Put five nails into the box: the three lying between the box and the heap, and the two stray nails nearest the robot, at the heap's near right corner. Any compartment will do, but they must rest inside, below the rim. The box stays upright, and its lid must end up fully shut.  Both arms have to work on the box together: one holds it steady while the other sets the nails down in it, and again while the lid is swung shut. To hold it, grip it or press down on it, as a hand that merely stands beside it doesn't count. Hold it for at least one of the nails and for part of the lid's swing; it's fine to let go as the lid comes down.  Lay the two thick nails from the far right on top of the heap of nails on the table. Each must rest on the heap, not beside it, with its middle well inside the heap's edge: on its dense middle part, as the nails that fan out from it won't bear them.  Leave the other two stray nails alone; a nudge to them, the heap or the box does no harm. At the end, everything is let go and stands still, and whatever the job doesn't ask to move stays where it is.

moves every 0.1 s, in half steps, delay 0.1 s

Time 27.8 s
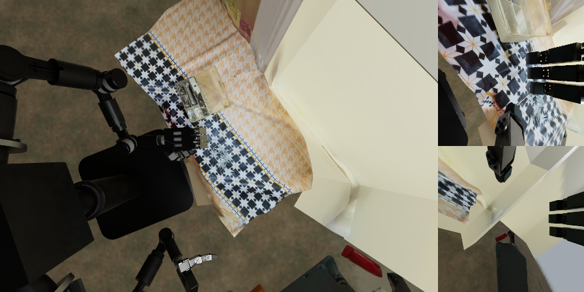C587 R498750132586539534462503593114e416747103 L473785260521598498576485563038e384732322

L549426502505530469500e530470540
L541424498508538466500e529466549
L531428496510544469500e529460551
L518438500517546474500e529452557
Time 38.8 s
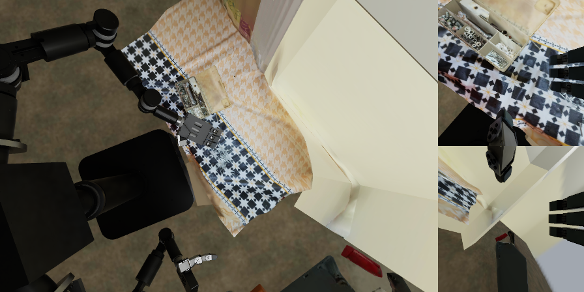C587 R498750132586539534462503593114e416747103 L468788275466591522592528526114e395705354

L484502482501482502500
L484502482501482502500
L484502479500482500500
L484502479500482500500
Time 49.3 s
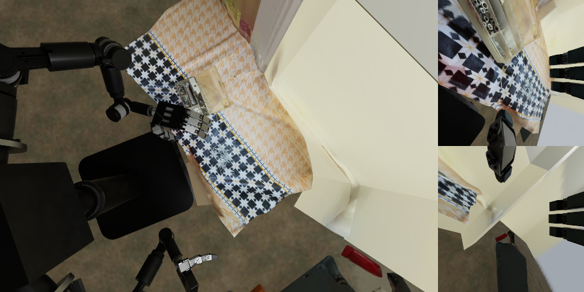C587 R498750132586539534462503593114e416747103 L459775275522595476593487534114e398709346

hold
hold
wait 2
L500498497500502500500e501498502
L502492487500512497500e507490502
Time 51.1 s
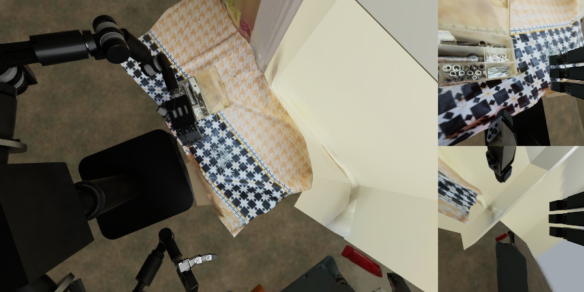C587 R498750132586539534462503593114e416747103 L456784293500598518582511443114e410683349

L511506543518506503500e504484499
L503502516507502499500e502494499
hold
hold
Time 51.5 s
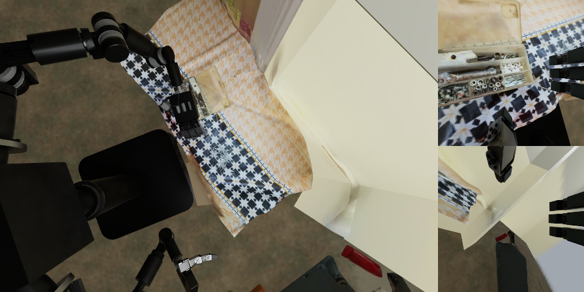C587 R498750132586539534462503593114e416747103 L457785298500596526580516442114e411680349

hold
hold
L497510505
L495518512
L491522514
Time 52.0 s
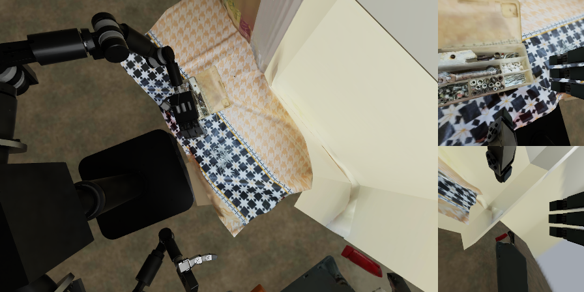C587 R498750132586539534462503593114e416747103 L457786299500597526580516442114e411681349

L489524515
L494514508
L494514500
L493522498
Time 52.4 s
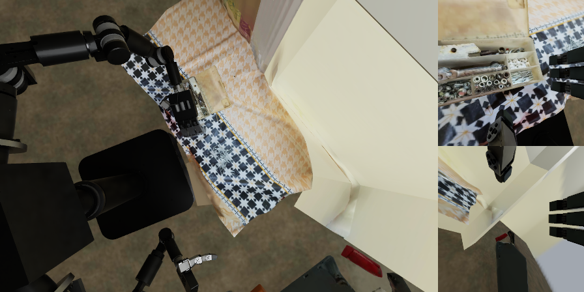C587 R498750132586539534462503593114e416747103 L455790301500596526580516442114e410685349

L490526498
L493518498
L496508498
hold
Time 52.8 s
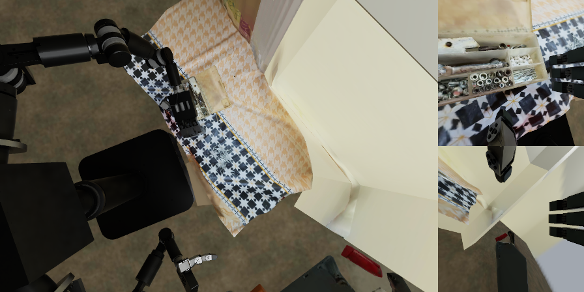C587 R498750132586539534462503593114e416747103 L455793301501597526580515442114e409688349

L496502493498492501500
L494502484498484501500
L493500483500482500500
L494498484501482502500
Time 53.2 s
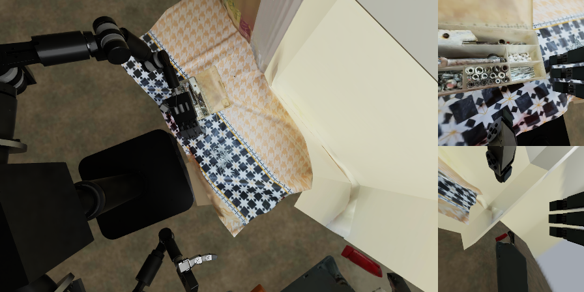C587 R498750132586539534462503593114e416747103 L454793298499597525584515448114e409686351

L495498483500482503500
L497500481500482500500
L494500481500482500500
L494500481498482501500
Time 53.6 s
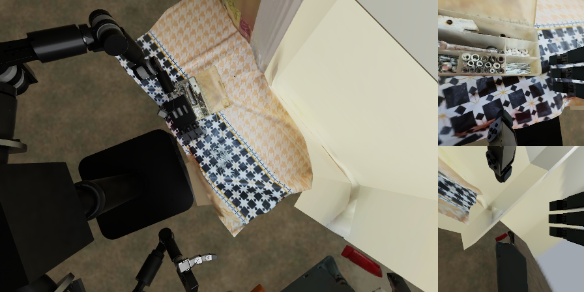C587 R498750132586539534462503593114e416747103 L453793294496597525590515459114e407683354

L496500480498482501500
L496500480501482502500
L494500478501482502500e473514527
L494500478498482501500e468522528
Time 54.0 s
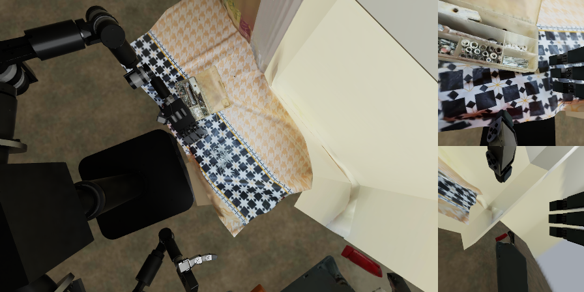C587 R498750132586539534462503593114e416747103 L452793289492597525595515472114e405684357

L494502481498482501500
L496502480500482503500
L496502477500482503500
L494502476498480501500e478526509
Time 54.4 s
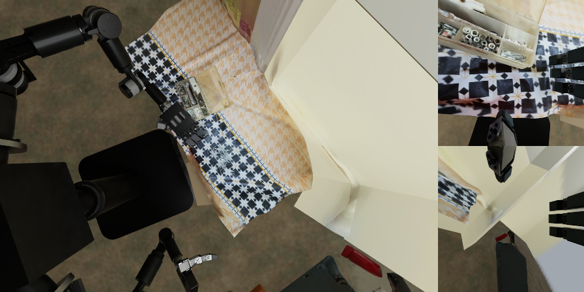C587 R498750132586539534462503593114e416747103 L452793285490597523598514484114e400688361

L494500476497482503500e480530507
L494502476498482504500
L497500476498482501500
L496502474498482501500
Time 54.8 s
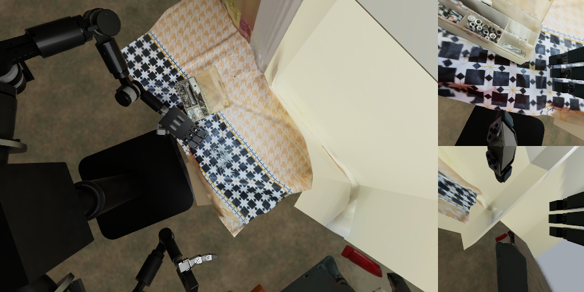C587 R498750132586539534462503593114e416747103 L452793279486597521599515500114e398693360

L497502473500482503500
L499500472497482503500
L499500472498482501500e497530481
L497502473500482503500e497530479
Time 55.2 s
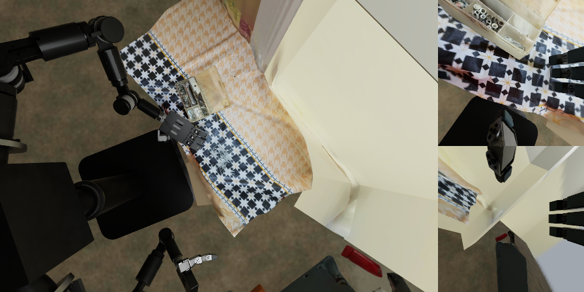C587 R498750132586539534462503593114e416747103 L452793274483597520598514513114e399697356

L497502473498480501500
L502502472498482501500
L499502469498482501500
L500500473498482501500
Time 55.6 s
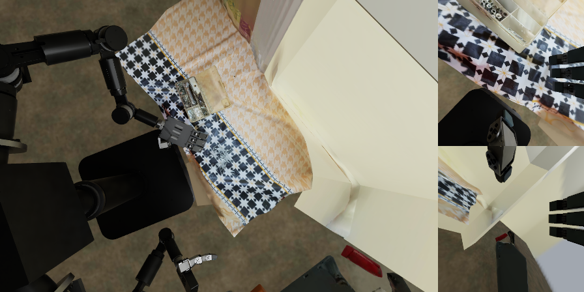C587 R498750132586539534462503593114e416747103 L453793269481597517596515525114e400703350

L500502473498484501500
L503502470500484500500
L503500470500482500500
L500502470498482501500
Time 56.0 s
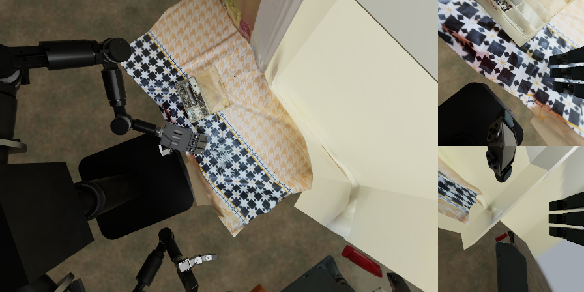C587 R498750132586539534462503593114e416747103 L453793263479597514591515538114e401708342

L505502472498482501500
L505500472498484501500
L503500470498484501500
L506502471498482501500
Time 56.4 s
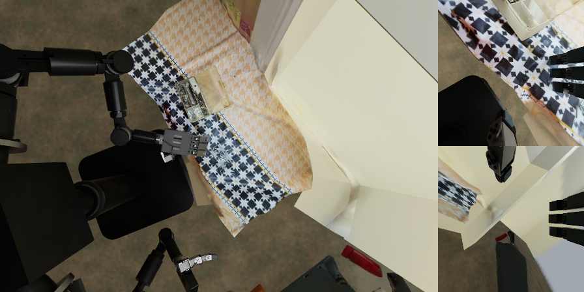C587 R498750132586539534462503593114e416747103 L455793258477597510586515549114e401713333

L503502482500490500500
L503500482500490500500
L506500476498484501500
L507502472498484501500
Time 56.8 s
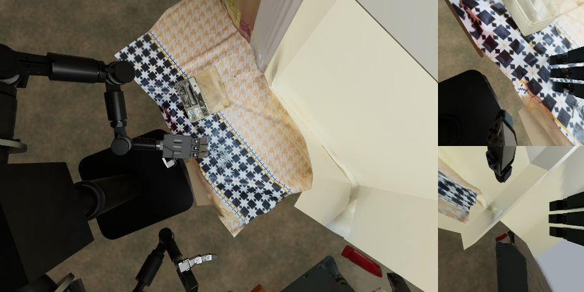C587 R498750132586539534462503593114e416747103 L456793254476597507580516558114e401717324

L506502471501484502500
L504500480500490500500
L504500480498490501500
L509500476500486500500
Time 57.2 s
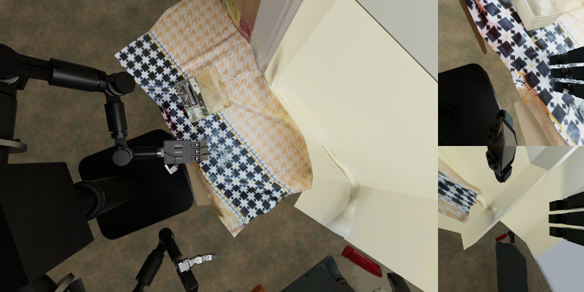C587 R498750132586539534462503593114e416747103 L458793248475597505574516565114e400719314

L504500483500490500500
L505500482498490501500
L509500476498486501500
L505500482500490500500
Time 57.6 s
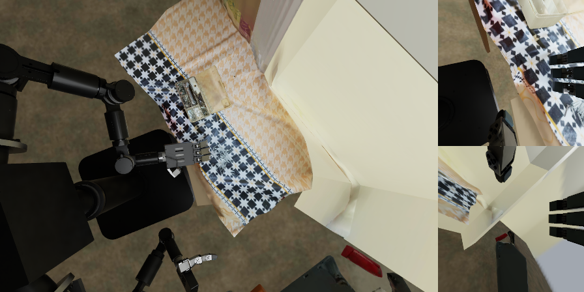C587 R498750132586539534462503593114e416747103 L460793245474597503567516572114e399720307

L505494493
L506488500
L505478503
L508468503
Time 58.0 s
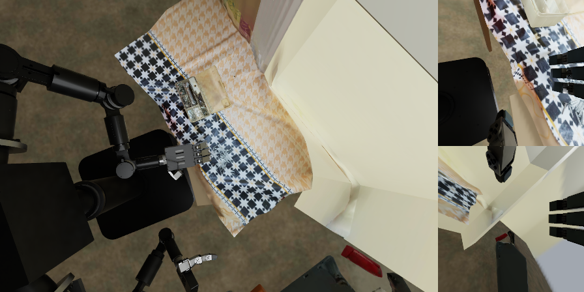C587 R498750132586539534462503593114e416747103 L460792243474596502565517574114e399720303

L505452503
L501436502
L503430500
L503430500
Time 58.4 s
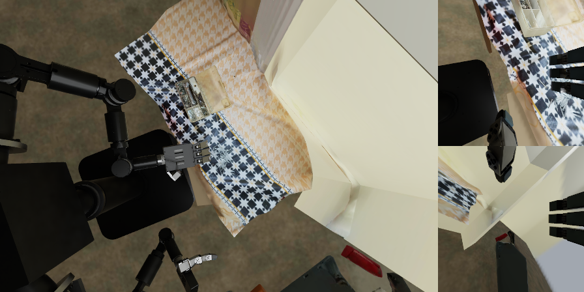C587 R498750132586539534462503593114e416747103 L461781243474596502565516574114e403716306

L500462500
L500492500e508488501
Le507490499
hold
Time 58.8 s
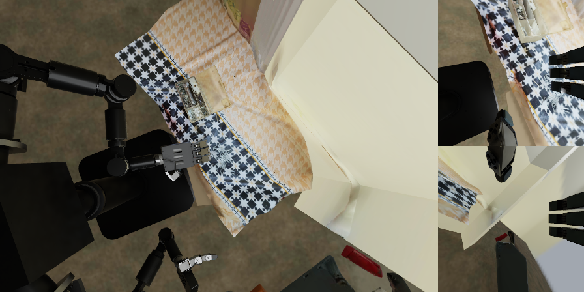C587 R498750132586539534462503593114e416747103 L461774244473596501565517574114e406712307

hold
hold
L503500500500502500500e503498503
L510502499502506499500e505494509
L516504500503512500500e509490516
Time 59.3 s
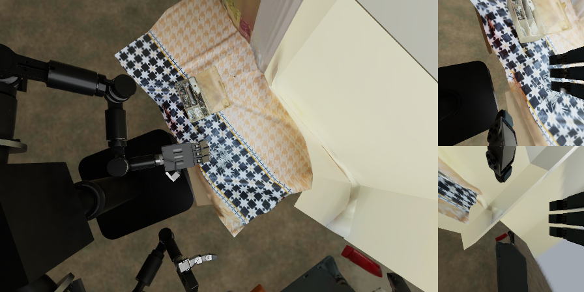C587 R498750132586539534462503593114e416747103 L462774243474597502567516573114e406711308

L523506501504518502500e511486525
L530510503506522500500e513480533
L530512503506526500500e515476538
L528512507504530502500e516472545
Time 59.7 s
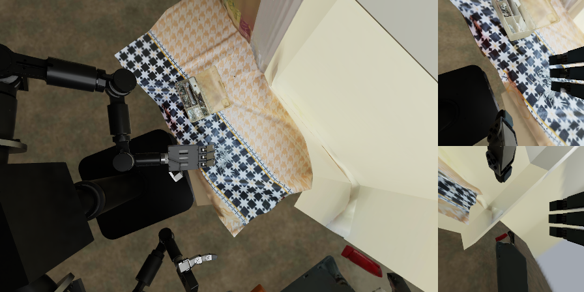C587 R498750132586539534462503593114e416747103 L466775243474596508576515563114e408708313

L526514512505532503500e515468551
L524516519507532505500e512466550
L518514521505532506500e511464552
L512514526504532507500e509462553
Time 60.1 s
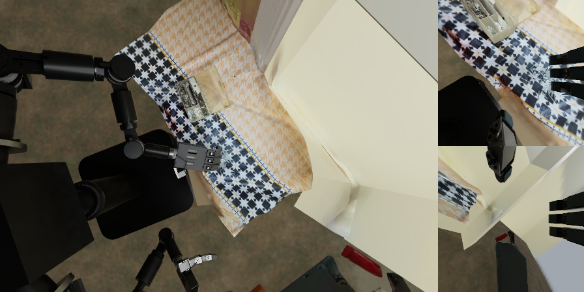C587 R498750132586539534462503593114e416747103 L471778245475595519589515544114e411701323

L507512529502532509500e507460553
L501510531502530509500e504460550
L495506534502526509500e501462547
L491502535501524510500e498464547
